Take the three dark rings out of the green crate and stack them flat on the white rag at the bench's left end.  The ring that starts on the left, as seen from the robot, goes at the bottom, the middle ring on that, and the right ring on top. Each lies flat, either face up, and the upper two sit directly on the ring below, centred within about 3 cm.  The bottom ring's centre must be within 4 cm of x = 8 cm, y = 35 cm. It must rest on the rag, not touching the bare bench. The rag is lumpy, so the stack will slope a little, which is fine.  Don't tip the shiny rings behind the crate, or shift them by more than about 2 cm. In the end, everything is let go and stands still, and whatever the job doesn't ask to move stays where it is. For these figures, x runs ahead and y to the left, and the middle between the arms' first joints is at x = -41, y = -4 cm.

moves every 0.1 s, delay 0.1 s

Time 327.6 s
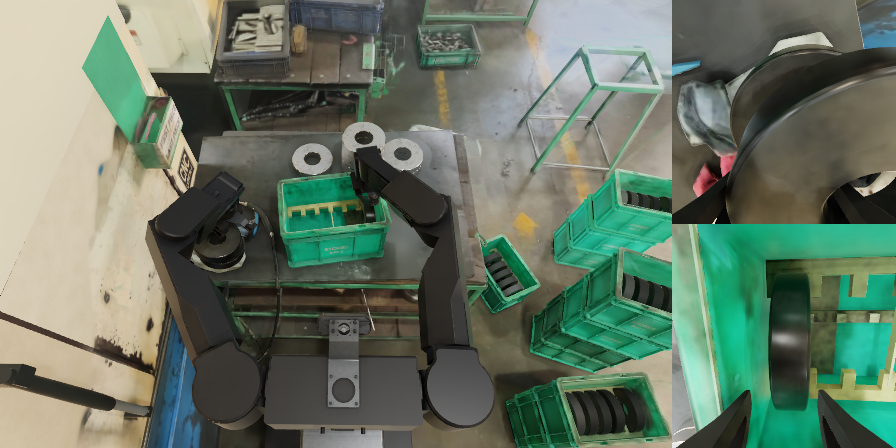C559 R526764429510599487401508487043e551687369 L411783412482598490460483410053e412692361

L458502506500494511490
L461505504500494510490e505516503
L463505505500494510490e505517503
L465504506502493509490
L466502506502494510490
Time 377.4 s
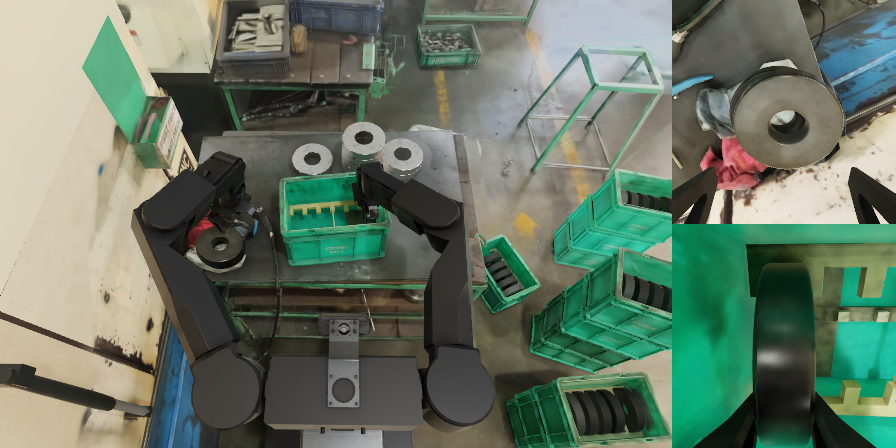C559 R526774428505600498401505490032e559692369 L420761405481597485463479410084e412675358

R501502501
R501498502e501500500
R502490504501501501490e505497499
R502486505e507496499
R500486506e506496499
R499488506502500503490
R500488507502501503490
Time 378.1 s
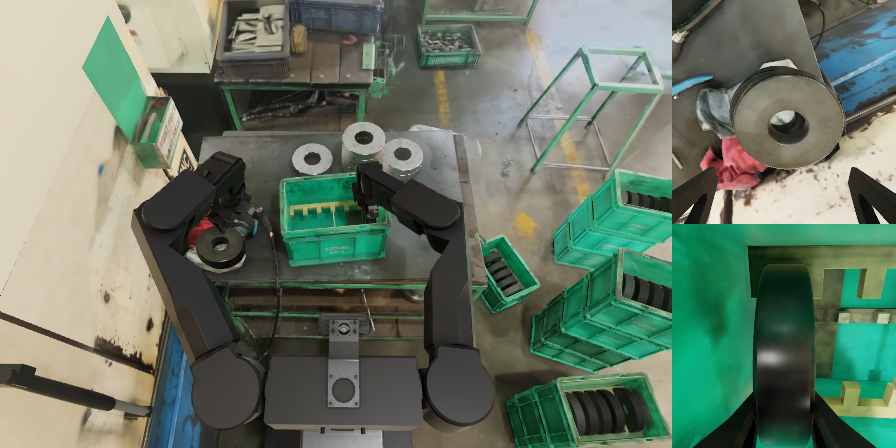C559 R526774428507600497401506489032e559692369 L420761405481597485463479410084e412675358

R500489506502501503490
R499489506502501503490
R499489506502501502490
R499489506502501502490
R499489507502501502490
R499489507502501502490
R499489507502501502490
R499489507502501502490
R499489507502501502490
R499489507502501502490
R499489507502501502490
R499487506503501503490e507496499
R498483506503501505490e513495499
R499481506503500506490e515495498
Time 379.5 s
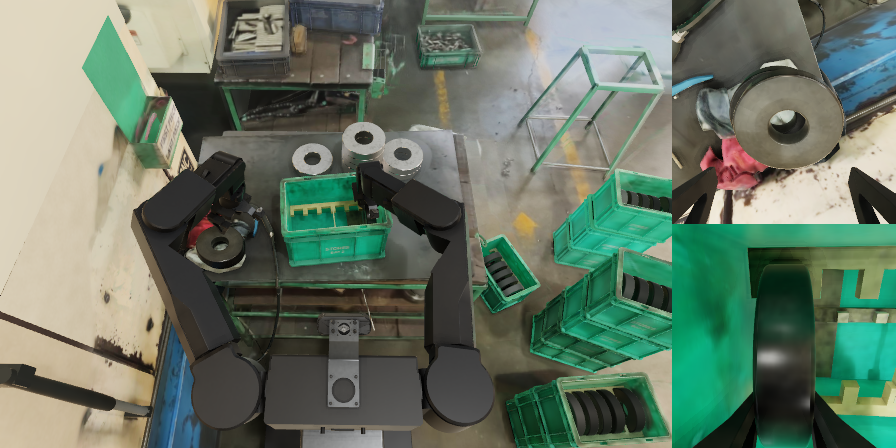C559 R527773428506600497401506489032e560692369 L420761405481597485463479410084e412675358

R498484506503500505490e511495499
R498487506503500503490
R496487506503500503490
R497485507503501503490e504495499
R496485508503501503490
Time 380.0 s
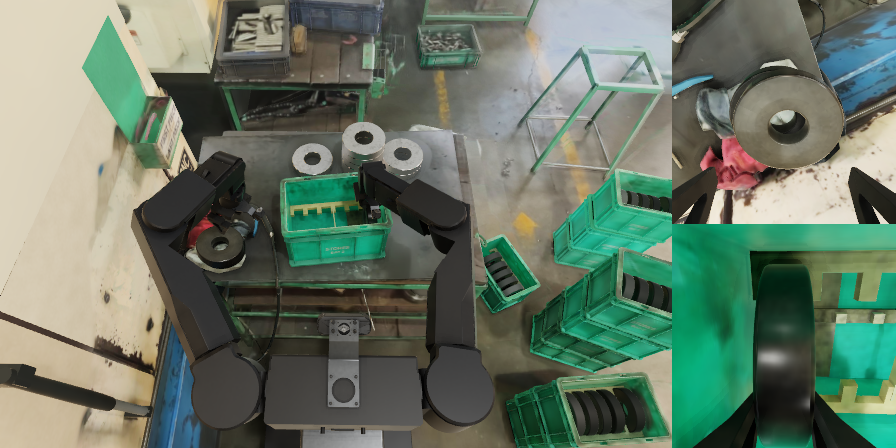C559 R527773427504600497401504489032e563692369 L420761405481597485463479410084e412675358

R496485508503501503490
R497486507502501503490
R497486508502501503490
R497486508503501503490
R497486509503501503490
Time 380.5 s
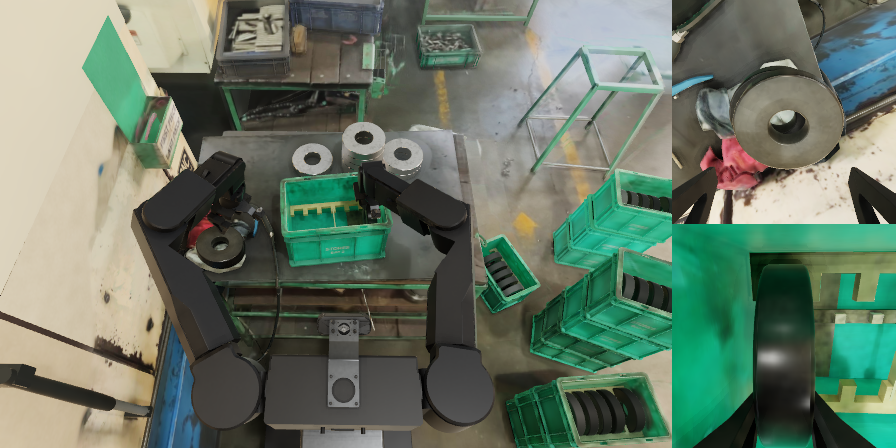C559 R527772427504600497401504489032e563692369 L420761405481597485463479410084e412675358

R497486508503501503490
R497486509503501503490
R497486508503501503490
R497486509503501503490
R497486509503501503490
R497485509503501503490e503496499
R496483508501501504490e504497499
R497482508500501504490e505498499
R498486508501502504490e504498499
R498489508502502504490
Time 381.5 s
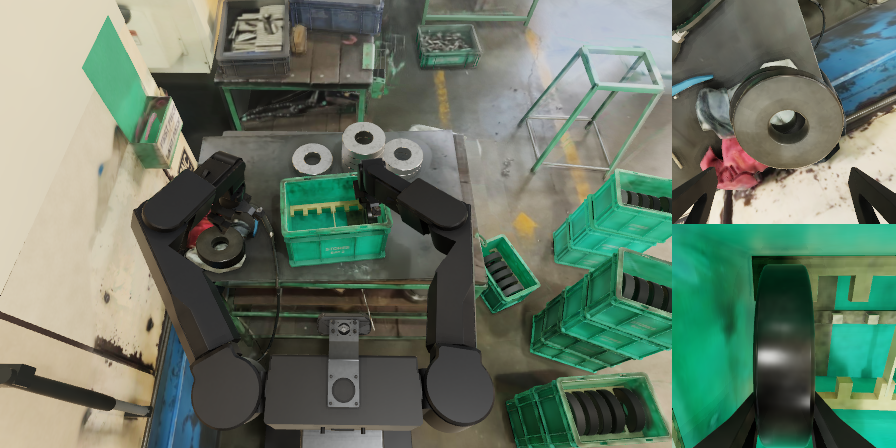C559 R527770427504600495401503489031e563692369 L420761405481597485463479410084e412675358

R498491507502501503490
R498491506502501503490
R498491506502502503490
R498491506502502503490
R498491506502501503490
R498491506501501503490
R498491506501501503490
R498491506502502503490
R498491507502502503490
